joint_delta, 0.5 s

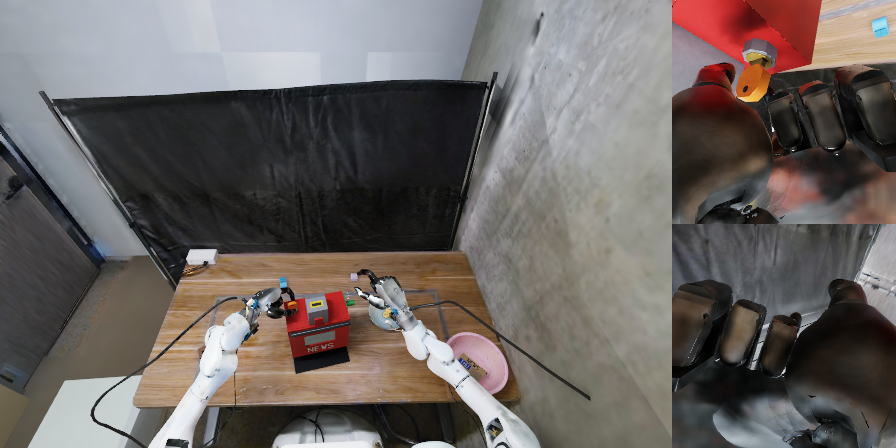R joints -52 -65 -19 -115 -19 14 -40, 555 -129 416, 51 85 -15, -55 19 -81, 41, tips 1 -132 245, 2 -182 245, 13 -140 144, 30 -147 140, 45 -146 122. L joints 49 44 6 -138 19 35 -46, 533 106 316, 11 -63 -77, 98 18 0, 34, tips -41 137 239, -41 180 239, -17 145 148, 0 151 137, 18 158 128. Camera -85 -9 1340, 71 -4 -71, -5 -100 1

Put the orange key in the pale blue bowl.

R484533519414474379478503i500500500 L467515523502511512484499t500500500i500500500r500500500l500500500
